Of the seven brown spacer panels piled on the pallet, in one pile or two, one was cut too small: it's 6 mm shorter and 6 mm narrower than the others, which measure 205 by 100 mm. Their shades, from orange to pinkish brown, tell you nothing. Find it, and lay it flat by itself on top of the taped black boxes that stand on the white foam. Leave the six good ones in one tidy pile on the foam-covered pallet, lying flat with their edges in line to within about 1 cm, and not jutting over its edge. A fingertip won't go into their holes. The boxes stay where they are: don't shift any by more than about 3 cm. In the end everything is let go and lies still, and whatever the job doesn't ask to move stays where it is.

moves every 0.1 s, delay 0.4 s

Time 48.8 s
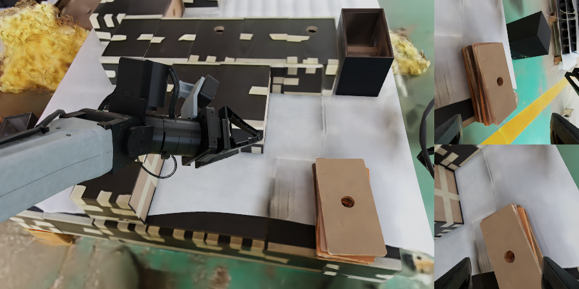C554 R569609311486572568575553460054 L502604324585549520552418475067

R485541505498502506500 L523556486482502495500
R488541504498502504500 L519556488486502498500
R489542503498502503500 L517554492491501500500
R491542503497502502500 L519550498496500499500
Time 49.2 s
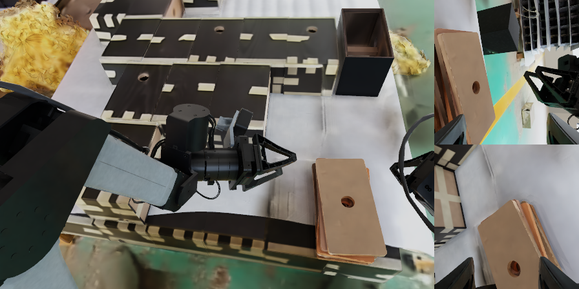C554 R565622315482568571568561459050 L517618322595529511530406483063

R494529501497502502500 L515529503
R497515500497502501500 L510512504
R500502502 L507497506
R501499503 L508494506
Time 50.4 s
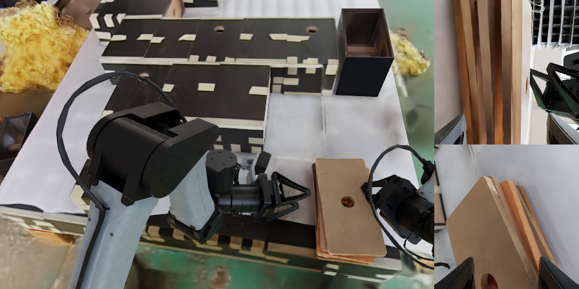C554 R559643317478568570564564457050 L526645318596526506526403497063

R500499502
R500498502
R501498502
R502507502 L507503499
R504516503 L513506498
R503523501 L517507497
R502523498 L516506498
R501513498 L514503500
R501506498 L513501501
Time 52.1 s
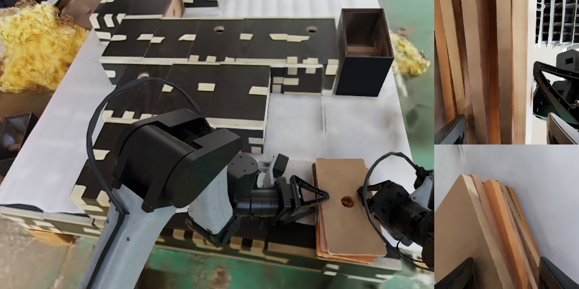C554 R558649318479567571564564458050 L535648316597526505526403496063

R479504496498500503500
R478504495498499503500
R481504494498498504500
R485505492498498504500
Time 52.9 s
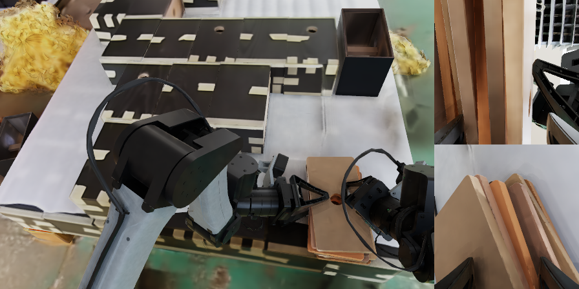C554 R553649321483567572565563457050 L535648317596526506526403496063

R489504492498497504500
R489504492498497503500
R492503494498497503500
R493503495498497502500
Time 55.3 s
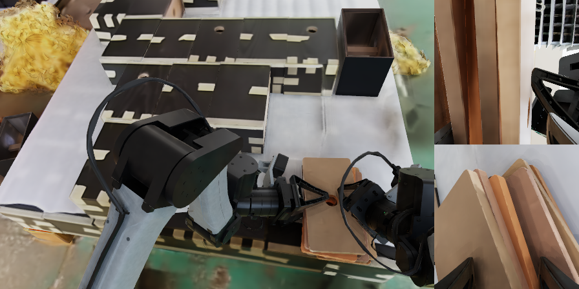C554 R550650320480567571563564457050 L535648317596526506526403496063

R530449510517493461518 L501488502502502499486
R535458508517493454513 L503477503503502497486
R540465505516495450519 L501480502503502498469
R543467503515496448513 L500483501502501498476
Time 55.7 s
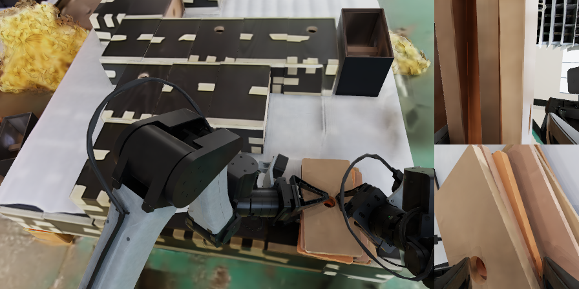C554 R547644313475572564566562457058 L535648316596526505526404497063

R544465502515497448518 L500483501502501498460
R543463502515497447512 L498491501501499500464
R540471505512502460506 L497493501501499501464
R537479509508506472500 L497493501501498501464
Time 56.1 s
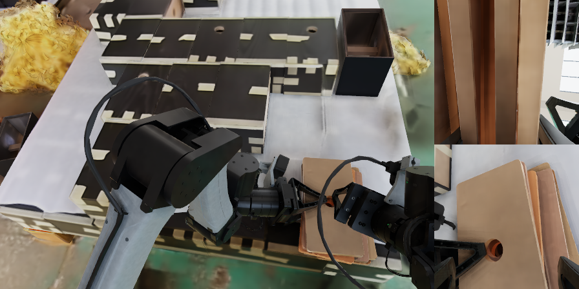C554 R547636310483570569587544476079 L535648316596527503527404498044

R534483511507509482500 L495483502
R530482512507510487500 L493473502
R528482512507510490500 L493474501
R527481512507511491500 L495477503502499498490
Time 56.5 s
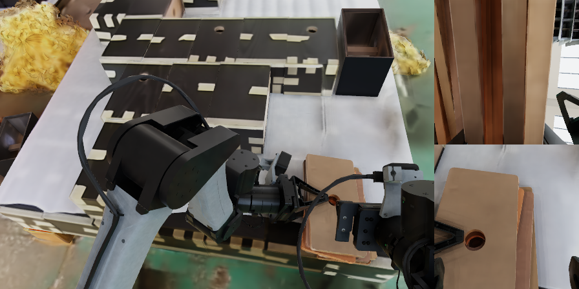C554 R551633307500567575600506495097 L535645316597525502525403497037

R526481512507511492500 L497479504503499497490
R526481512507511492500 L497479504503499497490
R523482512507510493500 L497480504503499497490
R520484511506509494500 L498480504503500497490
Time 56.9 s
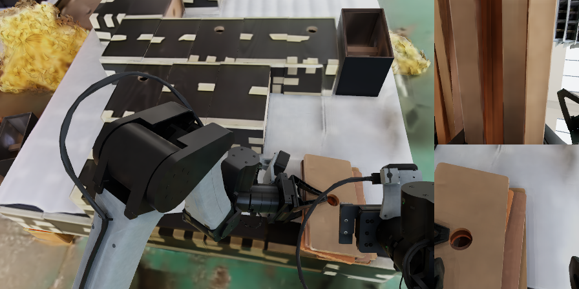C554 R553633307503566575600500496097 L534644315596529502529404499037

R515486509505507495500 L499480505503500496490
R510489507504504497500 L502481504504501496490
R506493504502502498500 L503484502503501496490
R502496502 L504489500503502497490
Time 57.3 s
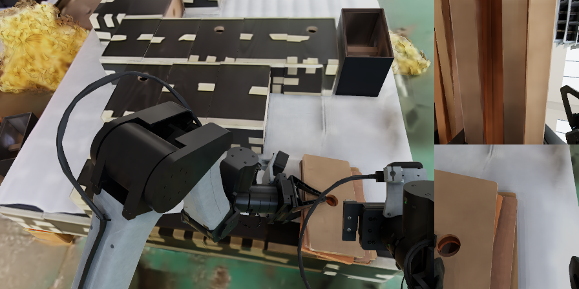C554 R556631308509564576600496492097 L534644315595530503530404500037

R500497502 L503494498502502498490
L502497497
L502498498
L502498498
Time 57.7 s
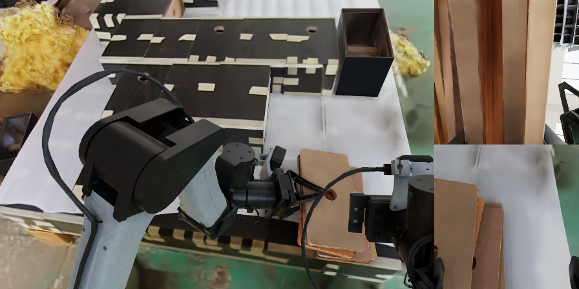C554 R559629310515561578599492487097 L533640317596528505528404499037

L501499499
R498501499
hold
hold
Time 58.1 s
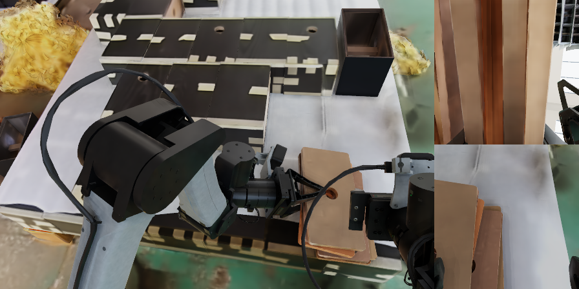C554 R559628310515561578599492487097 L533640317596527504527404498037

hold
L486488505502500499490
L471477510503499499490
L456480511502498499490
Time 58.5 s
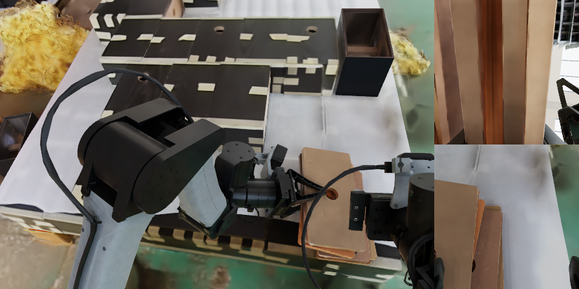C554 R559628310515561578599492487097 L533639316596526504527404498037

L450490510502497500490
L448505502499497502490
L448512495497497503490
R491508503500500501500 L450508495498497502490
R482514506 L451503498500497501490
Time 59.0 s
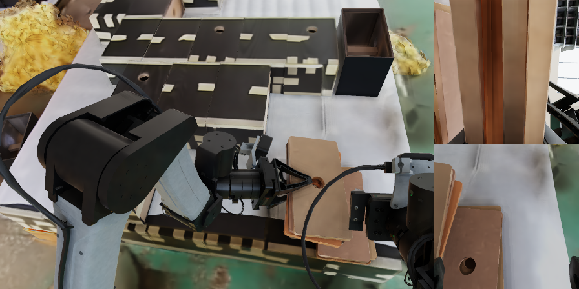C554 R559628310515561578599492487097 L524632320597524507524403496037

R476522507499502502500 L468501497
R478527505498504502500 L485501494
R483526506499506502500 L496503490500504500490
R486525506499507502500 L499505488498504500490
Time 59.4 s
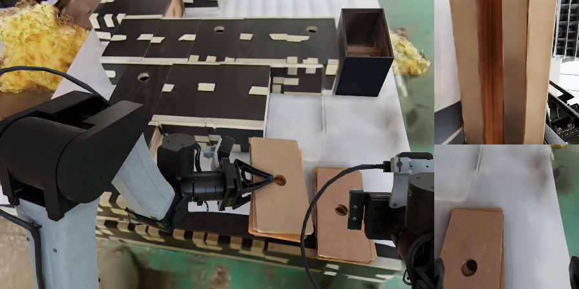C554 R557628311514560579599493489097 L507634322595527514527404501037

R491528505499506501500 L499505489497503500490
R495529505500506501500 L499505490497502500490
R499532502499505500500 L500505492497502500490
R500533500498505500500 L500504496
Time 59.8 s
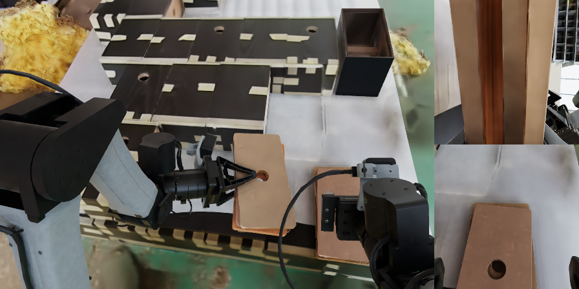C554 R549634313510560579599494491097 L501633324595526517527404498037

R501524499498504499500 L500503498
R502515498498504499500 L500502499
R503507498499504499500 L500502499
R503505499499503500500 L500502500
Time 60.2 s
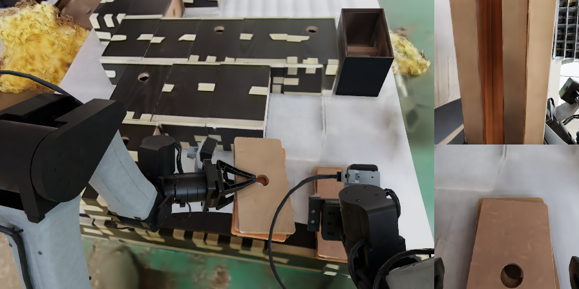C554 R545643316511560579599496489097 L501633322595526515527404499037

R504506498499503500500 L500502500
R503506497499503500500 L500502500
R503506497 L500502500
R502503498
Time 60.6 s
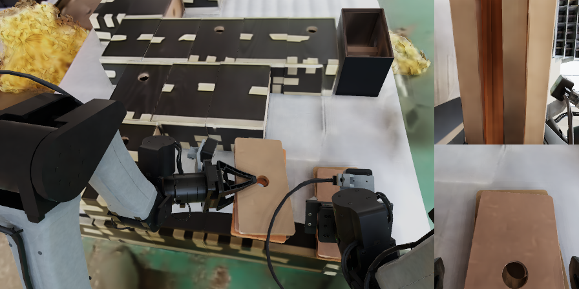C554 R544646316512561579599495488097 L501633321595526514526404499037

R501501499
hold
hold
hold
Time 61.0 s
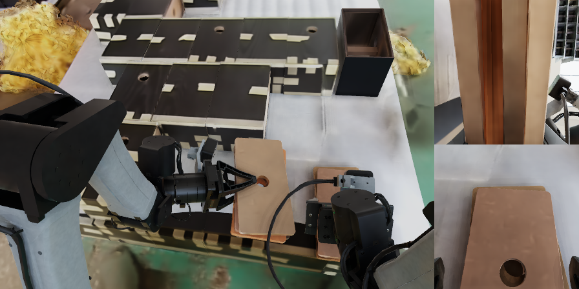C554 R545647315514561578599495486097 L501633321595526514526404499037

hold
R499511499
R498520499
R500526497
R501523498
R501512501
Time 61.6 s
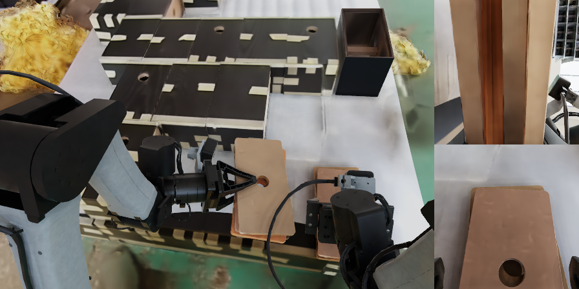C554 R545648316514560578599496485097 L501633321595526514526404499037

R500505501
R500505499
R500505499
R503505498
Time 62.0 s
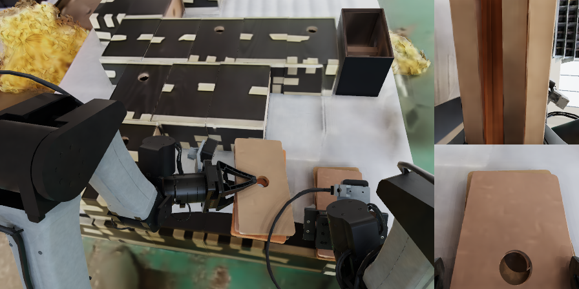C554 R545654315514561578599495486097 L501633321595526514526404500037

R506505497
R507505496
R510505495
R508505494497499499500
R505506493497498499500
R503505493497498499500
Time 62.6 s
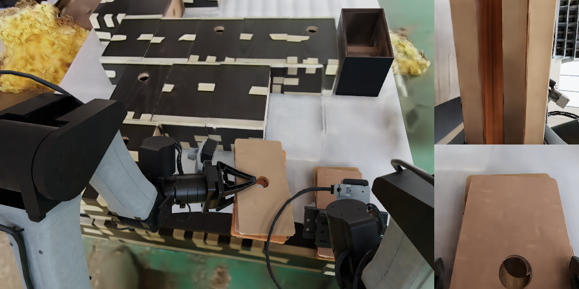C554 R545654316515559579599495485097 L501634321595526514527404500037

R503504493497498499500
R502503494498498499500
R502503494
R502502496
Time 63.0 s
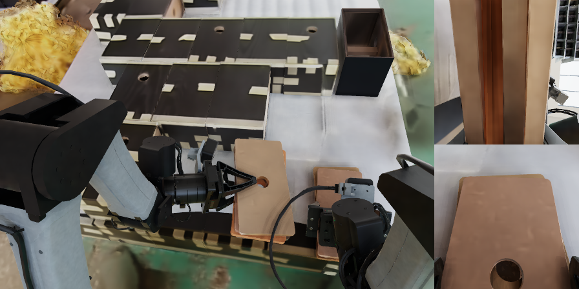C554 R547655316515559579599496484097 L501634321595526514527404500037

R501501498
R501500498
hold
hold
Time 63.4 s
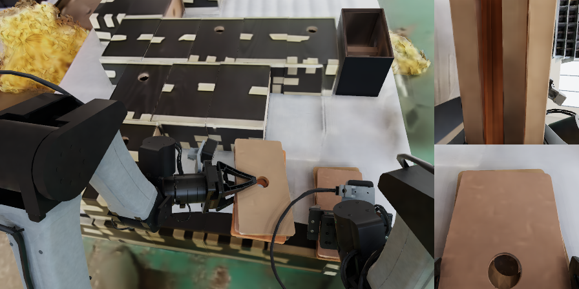C554 R547655315515560578599495485097 L501634321595526514527404500037

hold
hold
hold
hold
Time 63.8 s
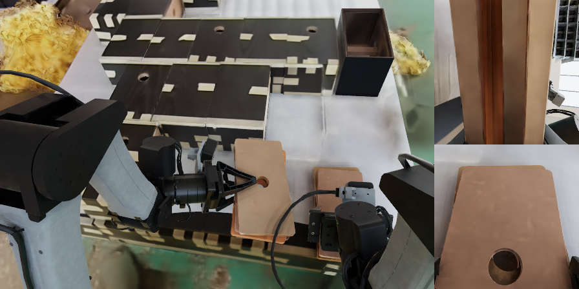C554 R547656314514561578599495486097 L501634321595526514527404500037

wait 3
R501500501500502502500
R500502501501503503500
R500503501501504504500
R499505500501505505500
R499506499500504505495
R499505499500503503495
R499505500
R499505500
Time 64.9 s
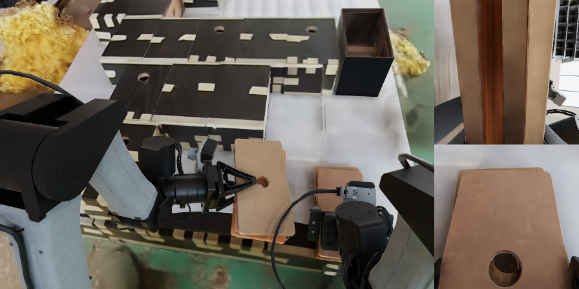C554 R547655315514560578599497485097 L501634321595526514527404500037

R498505499
R498504499
R499504499499501502492
R499504500499501501492
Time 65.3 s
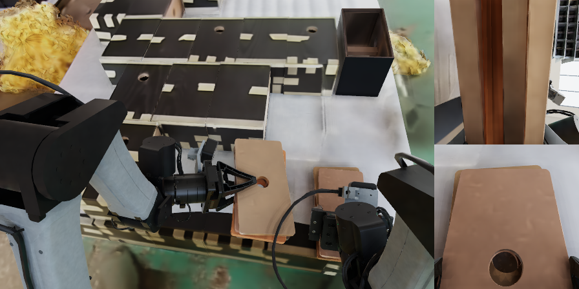C554 R548656315515560578599499483094 L501634321595526514527404500037

R499504500499500501492
R499504500
R499504499
R498478503500499502490
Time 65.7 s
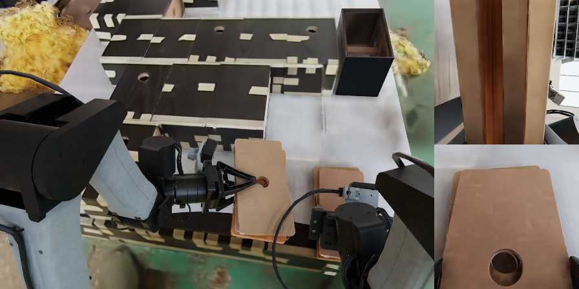C554 R548656315515560579598499482094 L501634321595526514527404500037

R498453506501499502490
R498431510504499502490
R497419516509498502490
R493418535511498502490
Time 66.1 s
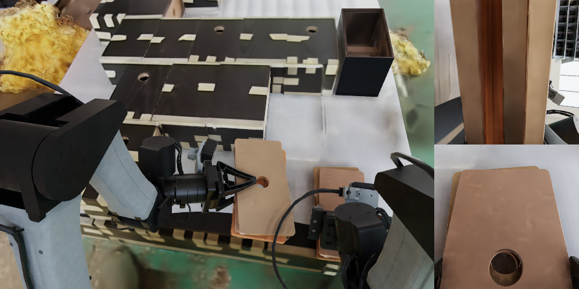C554 R548656315516560578598499481094 L501634321595526514527404500037

R488420553512497502490
R483435570511497501490
R480449575508497501490
R475460577506497500490
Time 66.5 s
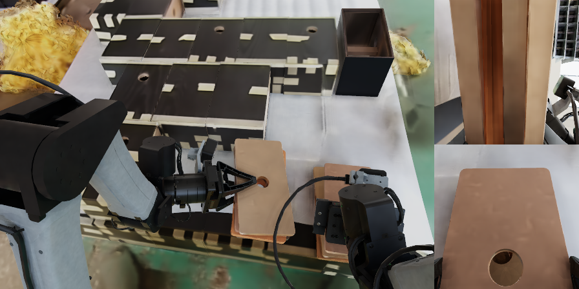C554 R548643313517567573598497480094 L501634321595526514527404500037

R472467574504497500490
R464466572505497500490 L517503500500502499490
R457464572507498500490 L534506499500505498490
R449468567508498500490 L547509497499506498490
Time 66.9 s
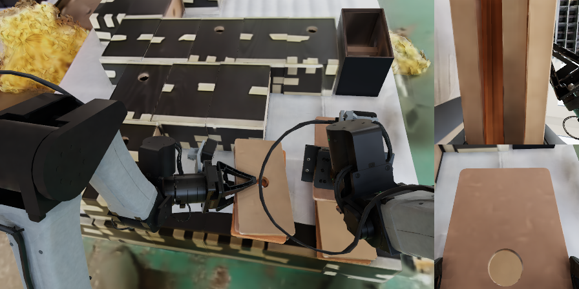C554 R544629331516563576598499479094 L501634321595526514527404500037

R445472562507499500490 L550510495497507498490
R442477557506499500490 L548509497497505499490
R441478556507499500490 L546509500498503499490
R442479553508500501490 L542508499499501499490
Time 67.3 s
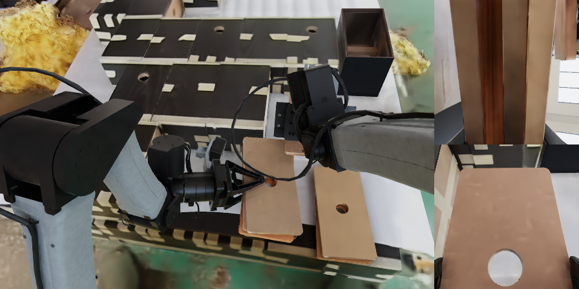C554 R532625356515566574598499481094 L507635322596525511525403497037

R443480551508500501490 L538509499
R460492538507500500490 L534510498
R476503525508500501490 L532510499
R492500512506501500490 L522506501500497500490
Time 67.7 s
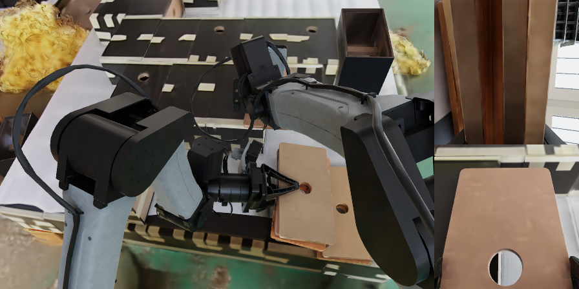C554 R512626374514566574598499483094 L523639320597523502523403496037

R498489509505501499490 L511501504501497500490
R499481508505500500490 L504497506502497499490
R500480507505499500490 L503496507502497499490
R500481507505499500490 L503496506502497499490
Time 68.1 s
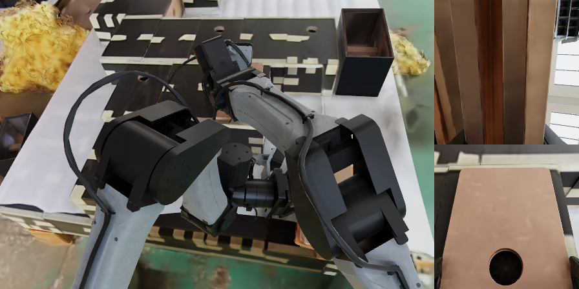C554 R499630384513565575599500483094 L533643317597523500523403497037

R500481506504499499490 L502496506502497499490
R500483505503499499490 L502497505
R500483505503499499490 L502498502
R501488503
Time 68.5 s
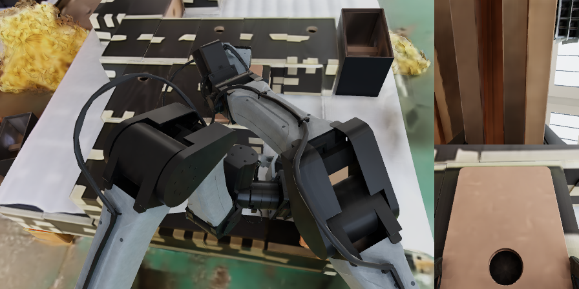C554 R498632385514564575598500482094 L535644317597524500524403498037

R501493501
R501494501
R501494501
R501494501
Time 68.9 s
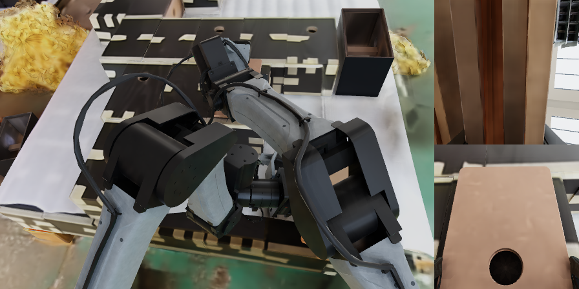C554 R498630386513562577598501482094 L536643318597523502523403497037

R501494501
R501494501
R500495501
R500495501
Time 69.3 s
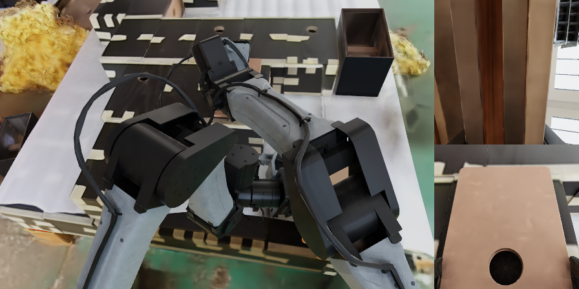C554 R498629386514562577599500483094 L536643318597523503523403497037

R499496500
R500497500
R500498500
R500498500
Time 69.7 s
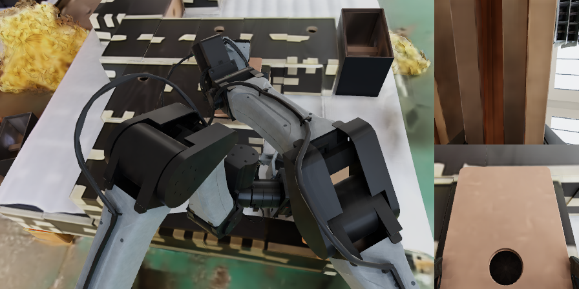C554 R498629386514562577599499483094 L536643318597523503523403497037

R500498500
R500498500
R500498500
R500498500
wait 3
R500504500 L500507500
R500510500 L500514499
R500517500 L500518499
R501526497 L500518499
R502525496 L501510501
R502523495497500498490 L501504502
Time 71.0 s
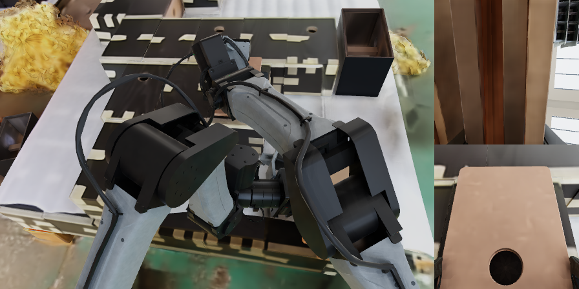C554 R498628387513561578599500483094 L536644318597522503522403496037

R502520496497500498508 L500502501500500501514
R502518496497500498500 L501499500500500501510
R502517496497500499514 L499502501500500501514
R501517496497500499500 L498505501
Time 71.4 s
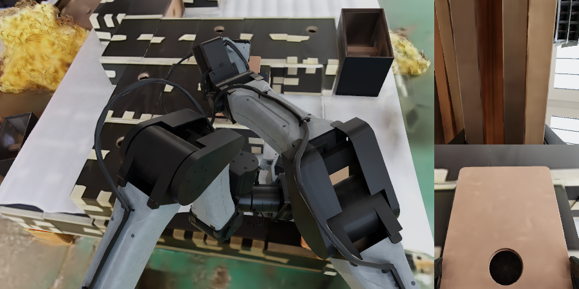C554 R498629388513559579599502483094 L536648318597522502522403497037

R501481497500500500500 L496508501500499501508
R501445498502500501500 L495510501500499501506
R511432492503500501500 L494514501499499502509
R519420490507500503500 L492518502498499503506
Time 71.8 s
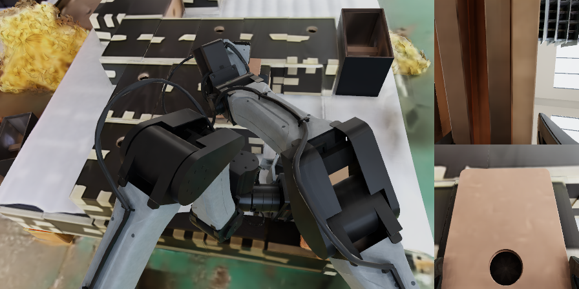C554 R498630387513559579598502483096 L536648318598522502522403497050

R540454476504500502500 L492517502498499503500
R555500465498499499500 L492518500498498503500
R562530456491498497500 L493518499497498504500
R561535454489497497500 L493519500497498504500
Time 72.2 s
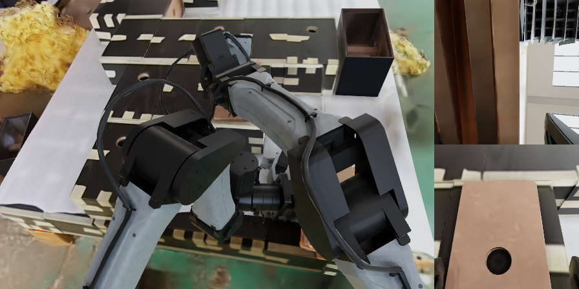C554 R499626385514562577598499483097 L537647318598520502520402495059

R555520453491499504500 L483518502497498505500
R551503454493502509500 L474517503497498505500
R545501454491510517500 L466516504497498505500
R540509454488517524500 L460515505497497505500
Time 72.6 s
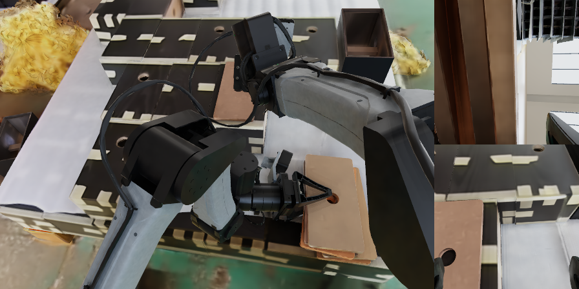C554 R517612376517557581598501479097 L537647318598519501519402494062

R531520456484523530500 L464494505500498502500
R524525459483526533500 L470476503502499501500
R517524464484529534500 L479470501511507505505
R513521468486530535500 L485470502521515509505
